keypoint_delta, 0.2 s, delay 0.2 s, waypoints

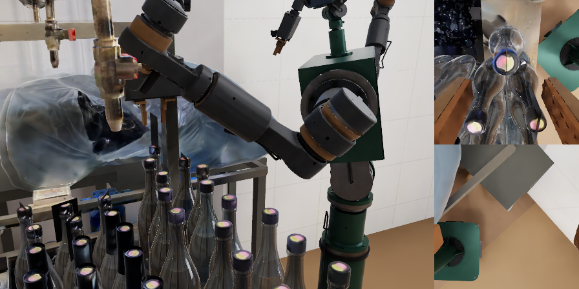R 238 158 1643, -36 93 10, 32 2 95, 72. L -155 255 968, -3 100 6, 89 1 45, 38. Base. Head 34 40. Camera 606, 0 31 95, 100 0 0

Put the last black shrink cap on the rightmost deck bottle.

R500500500501501500501501500 L499504500496500498505500503 B500500500 E499500
